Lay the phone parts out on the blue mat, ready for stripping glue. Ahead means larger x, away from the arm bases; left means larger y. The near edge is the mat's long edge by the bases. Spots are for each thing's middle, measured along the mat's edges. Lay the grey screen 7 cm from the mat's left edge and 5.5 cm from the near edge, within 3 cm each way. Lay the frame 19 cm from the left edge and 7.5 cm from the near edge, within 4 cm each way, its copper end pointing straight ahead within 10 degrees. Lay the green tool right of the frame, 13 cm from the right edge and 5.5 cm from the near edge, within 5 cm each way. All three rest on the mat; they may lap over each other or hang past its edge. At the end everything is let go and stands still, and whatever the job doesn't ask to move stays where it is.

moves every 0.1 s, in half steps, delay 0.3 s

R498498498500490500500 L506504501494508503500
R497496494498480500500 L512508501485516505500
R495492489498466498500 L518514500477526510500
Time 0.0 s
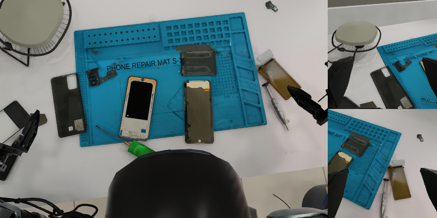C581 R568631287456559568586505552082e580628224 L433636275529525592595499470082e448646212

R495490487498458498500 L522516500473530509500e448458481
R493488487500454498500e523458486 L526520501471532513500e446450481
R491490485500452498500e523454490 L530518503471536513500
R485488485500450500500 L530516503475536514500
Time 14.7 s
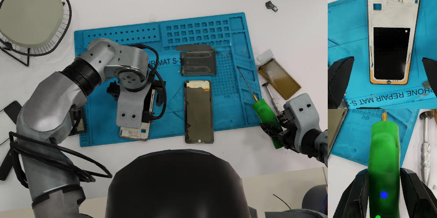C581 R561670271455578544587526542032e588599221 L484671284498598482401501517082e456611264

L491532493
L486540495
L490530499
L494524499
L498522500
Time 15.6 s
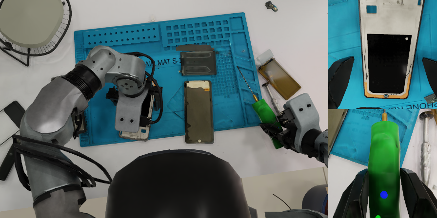C581 R561670271455578544587526542032e588599221 L483678283498598482401501517082e456615263

L500514498
L500516500
L498516498
L498512498
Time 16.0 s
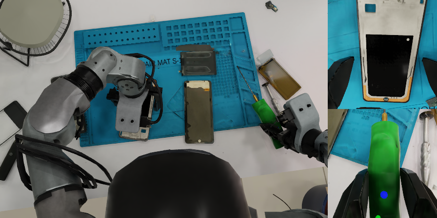C581 R561670271455578544587526542032e588599221 L483680283498598482401501517082e456616263

L498508498
L500506498
L500506498
L500506498
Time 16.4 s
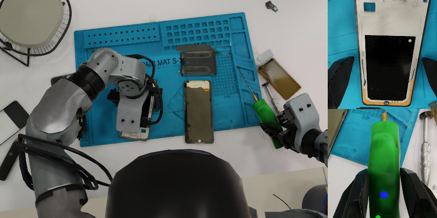C581 R561670271455578544587526542032e588599221 L483682283498598482401501517082e457616263

L500506498
L500506498
L498506498
L498506498
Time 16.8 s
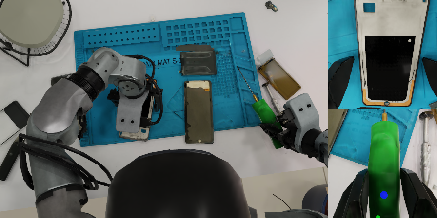C581 R561670271455578544587526542032e588599221 L483682283498598482402501518082e457616263

L500506498
L500504498
L500504498
L500506498
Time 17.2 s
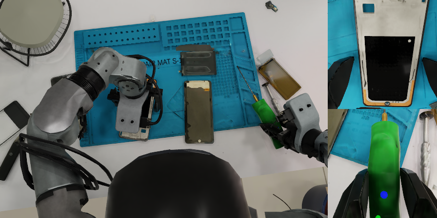C581 R561670271455578544587526542032e588599221 L483682282498598482402501518082e457616263

L498506498500500502474
L498506498498500502474
L502504496498500498484
L502504496498500500485
L503504494498500500485
L501504494498500500485
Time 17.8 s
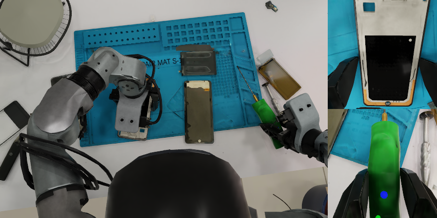C581 R561670271455578544587526542032e588599221 L482682283497598483402500518071e457616263

L503480494
L503456494
L502458496
L504474498
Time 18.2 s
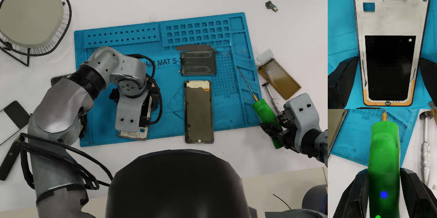C581 R561670271455578544587526542032e588599221 L482682283497598483402500518071e457616264

L502492498
L500494502
L500494504
L500494504
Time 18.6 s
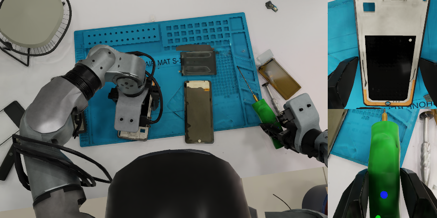C581 R561670271455578544587526542032e588599221 L483677282498598481402501517071e456614264

L500494502
hold
hold
hold
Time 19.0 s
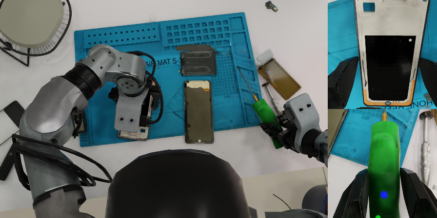C581 R561670271456578544587526542032e588599221 L483677282498598482402501518071e456614264

hold
L510502501500492500490
L522504500500484500490
L538508500500472500490
L544510498500470500490
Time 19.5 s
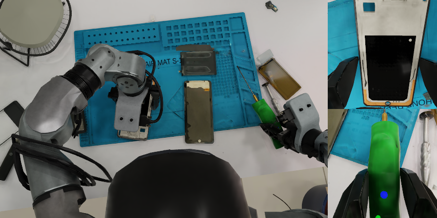C581 R561670271456578544587526542032e588599221 L483676283497598482401501517071e456614264

L538508498500474500490
L534506499500478500490
L530506499498480498490
L524504498498484498490
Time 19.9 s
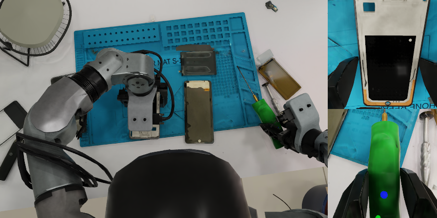C581 R561670271456578544587526542032e588599221 L488677283499598482400500503071e457615264

L512508499500490498490
L506514499
L506518499
L504518500
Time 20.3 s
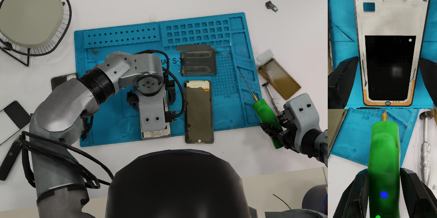C581 R561670271456578544587526542032e588599221 L492678283501598482400500493071e459616264

L500518500
L498516500
L498512500
L498508498
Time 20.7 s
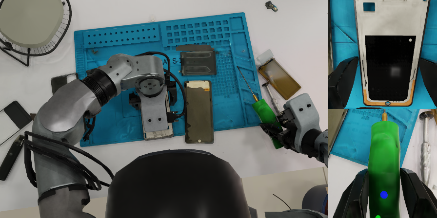C581 R561670271456578544587526542032e588599221 L493680283503598482400501491071e459617264

L500506498
L500504498
L500504498
L500504498
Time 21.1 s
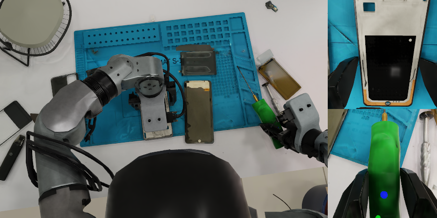C581 R561670271456578544587526542032e588599221 L493681283502598482400501491071e460618264

hold
hold
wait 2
L500500500498500500514
L500500500500500500512
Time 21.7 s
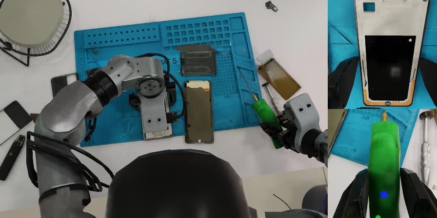C581 R561670271456578544587526542032e588599221 L492682283502598482400501491071e460618264

L500500500500500500510
hold
hold
hold
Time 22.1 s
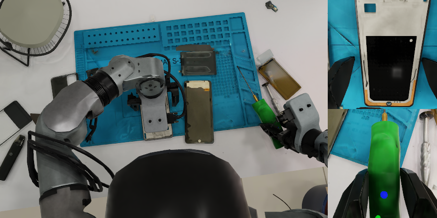C581 R561670271456578544587526542032e588599221 L493682282502598482400501492080e460618264

hold
L500480500
L500458500
L518456498500502500500
L539468496502504498500
L561478494504506498500
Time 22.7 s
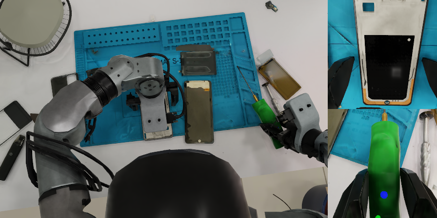C581 R561670271456578544587526542032e588599221 L492681283502598482400500492081e460618264

L573476493506508499500
L569476495506508499500
L563480494506506501500
L555484495506504501500e541482508
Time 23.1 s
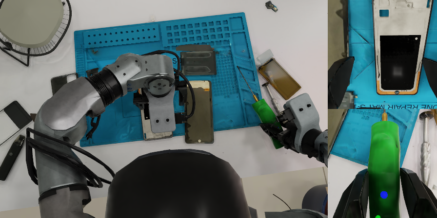C581 R561670271456578544587526542032e588599221 L499675282501599484400500495081e462615265

L549486497506504501500e540480506
L537492496504502500500
L531496495502502500500
L522496498
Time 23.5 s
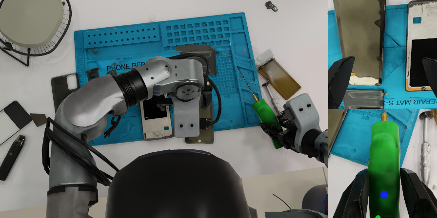C581 R561670271456578544587526542032e588599221 L510672280500599488400500501081e470614266

L518494500504500498500
L516496500
L518496500
L518496500504502498500e518484502
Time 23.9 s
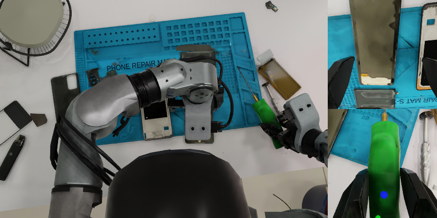C581 R561670271456578544587526542032e588599221 L515671280500599489400500502081e474612267

L516496502e518482502
L516496498502502500500
L513500495
L508498501
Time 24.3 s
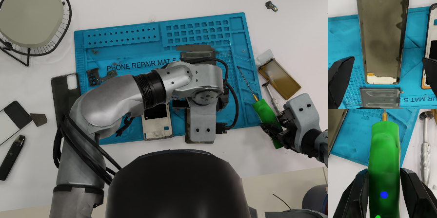C581 R561670271456578544587526542032e588599221 L517671279500600491400500503081e476612267

hold
L504498500
L504498500
L502498500
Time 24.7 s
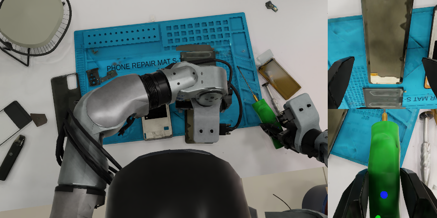C581 R561670271456578544587526542032e588599221 L519671279500600492400500503081e478610267

hold
hold
hold
L500516502
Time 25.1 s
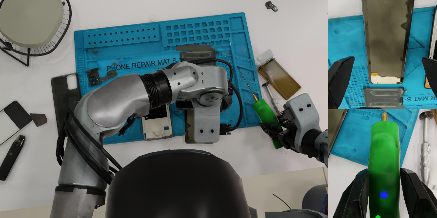C581 R561670271456578544587526542032e588599221 L519671279500600492400500503081e478610266

L500530504500498500500
L497538506
L497530508
L497526506
L496524504
L496518502
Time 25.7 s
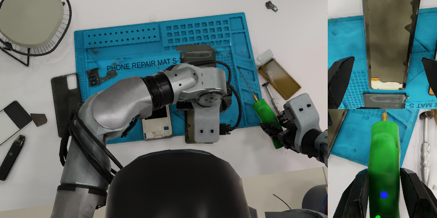C581 R561670271456578544587526542032e588599221 L520675279501600491400501502081e479612266

L496514500
L498514500
L498516498
L498516500
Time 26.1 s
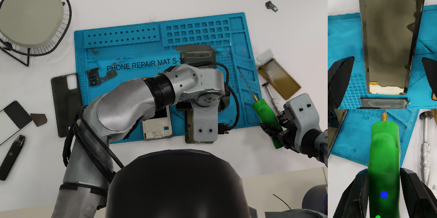C581 R561670271456578544587526542032e588599221 L520678280501600491400501502081e480614265

L496516500
L496516500
L496512500
L498508500
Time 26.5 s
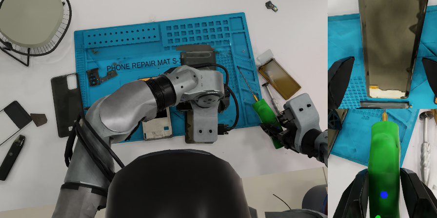C581 R561670271456578544587526542032e588599221 L520680280501600491400501502081e481615265

L498506500
L498506498
L498506498
L496506498
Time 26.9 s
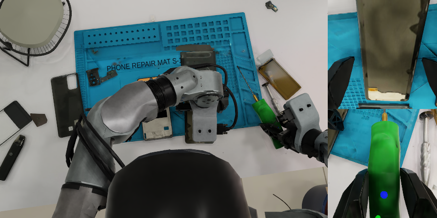C581 R561670271456578544587526542032e588599221 L520681280501600492400501502081e481616265

L498504498
hold
hold
hold
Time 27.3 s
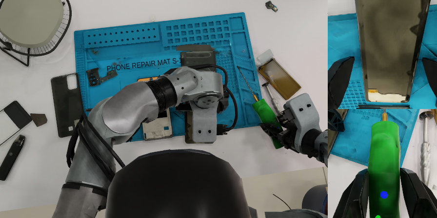C581 R561670271456578544587526542032e588599221 L519681280500600492400501502081e482616264

hold
L500500500500498500474
L500500500500498500474
L500500500500500500484
L498500502500500500487
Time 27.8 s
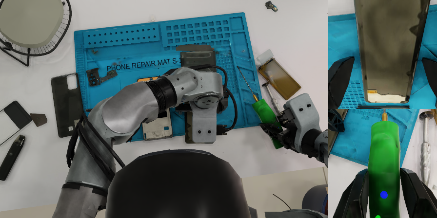C581 R561670271456578544587526542032e588599221 L519682280500600492400500502076e482616264

L498500502500500500487
L500500500500500500487
L500474500
L500450500
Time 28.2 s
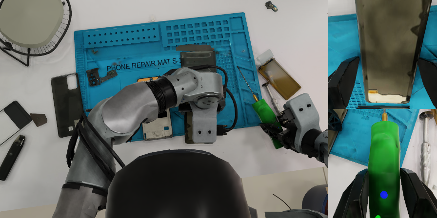C581 R561670271456578544587526542032e588599221 L519682280500600492400500502069e481616264

L504432498
L509428493
L507452493
L507476495
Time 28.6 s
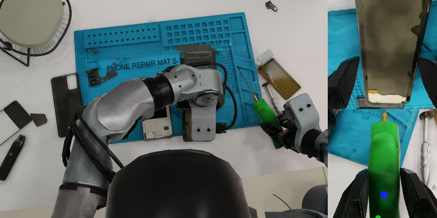C581 R561670271456578544587526542032e588599221 L518677281499600493400499502069e480614265

L506492497
L504494498
L506494499
L504494500
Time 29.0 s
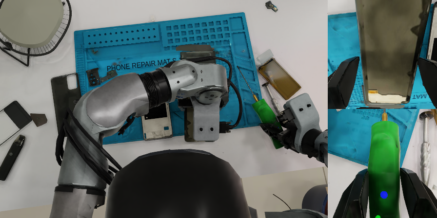C581 R561670271456578544587526542032e588599221 L519670280499600492400500502069e478610267

L504496500
hold
hold
hold
L484500498
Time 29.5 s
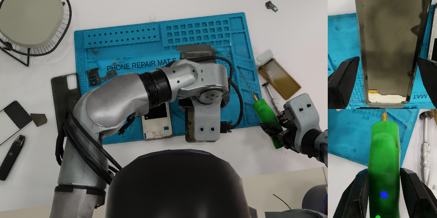C581 R561670271456578544587526542032e588599221 L519670280500600492400500502069e478610267

L466500499
R494502503500494500490 L440500494500498500490
R485504507500488500490 L427504491
R482508504498484500490 L421506488
R480514500496480498490 L423508487500502500490
R476514502496476498490 L421508486
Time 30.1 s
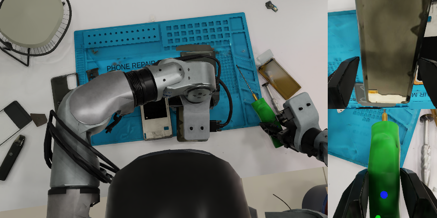C581 R560669273454577544586526544032e588599222 L512669280501600492400501500069e471608267

R472514501496474498490 L419508486500502500490
R482514496496480498490 L441508486
R484514494496480498490 L441510486498502502490
R482510500496478498490 L435512488498500502490
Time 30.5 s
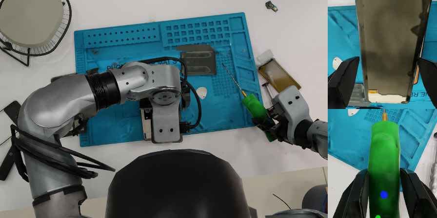C581 R556670275450577540581525553032e588603224 L499669280501600492400500498069e459607266

R476508504498474500490 L417514490
R484508498496480498490 L439512488
R486510497496478498490 L439512486500502500490e457506470
R484506500498476498490 L431514485e455506464
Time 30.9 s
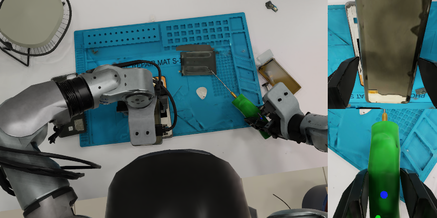C581 R551671277444577532572526565032e587607227 L486670278500600492400500496069e448605261

R480506502498472498490 L421514490500498500490
R478506500498466498490 L436510494
R474506499498460498490 L444512493
R478506500498466498490 L465526493
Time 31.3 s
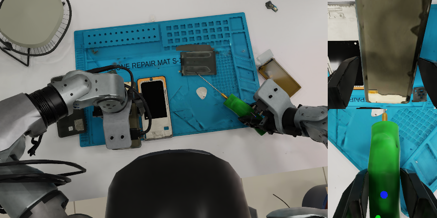C581 R547672277440577523562526574032e586610231 L474672276501600492400500494069e440605256

R486506497498474498490 L481536492
R492504497498482498490 L490540495
R494502499498488498490 L492528497
R496506504 L492520497
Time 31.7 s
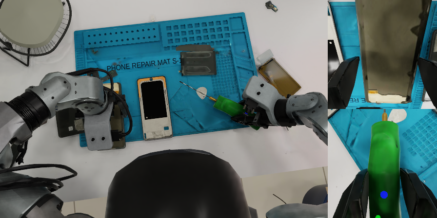C581 R542672278436577510546526585032e585613235 L466674276502600492400501495069e437605252

R498512502 L494516495
R500516502 L494518495
R498514504 L494518495
R498512504 L492516495
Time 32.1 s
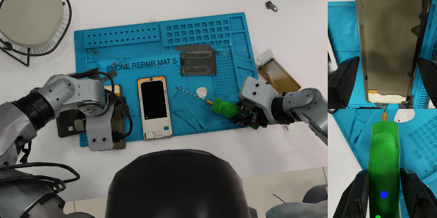C581 R541673278437577505540527587032e584614237 L466678276502600492400501495069e437607253

R498512504 L495516493
R498510504 L495514493
R498508504 L495512493
R500506502 L492508495
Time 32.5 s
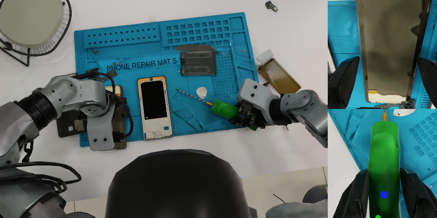C581 R541676278437577505540528587032e583616237 L466680276502600493400501495069e438608253

R502504502 L495508493
R502504500 L495508493
R502504500 L495506493
R502504502 L496504496
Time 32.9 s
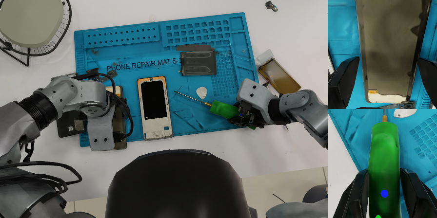C581 R541677278436577505539528588032e583617237 L466681276502600493400501495069e438609253

R502504500 L496502496
R502504500 L498502498
R502504500
R502504500
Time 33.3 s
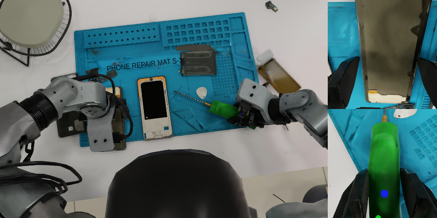C581 R541677278436577505539527588032e583617237 L466681276501600492400501495069e438609253

R502504498
R502504498
R502502498
R502502498500502498529 L500500500500498500514
R502502498500502498529 L500500500500498500514
R498498498500500502522 L500500500500498500511
R498496502502500502505
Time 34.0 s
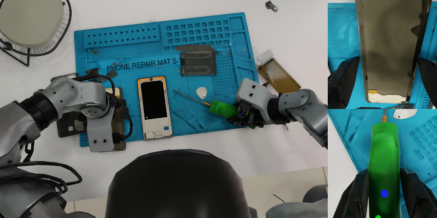C581 R541677278437577505540527588035e583617237 L465681276501600492400500495069e438609253

hold
hold
hold
R500460502 L500478500
